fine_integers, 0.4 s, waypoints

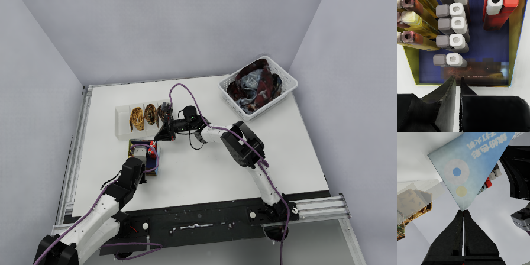R 355 158 106, -4 99 -10, -87 2 50, 0. L 229 239 44, 75 -5 -66, -14 -99 -9, 7. Camera -128 -1 987, 48 -3 -87, -9 -100 -2
35486,15751,10597,-10011,16642,15401,0,22881,23887,4427,-28291,2573,-12856,670

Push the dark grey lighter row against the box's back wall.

35250,15371,9397,-9957,17166,15407,0,23858,23594,3427,-28196,2492,-12980,594
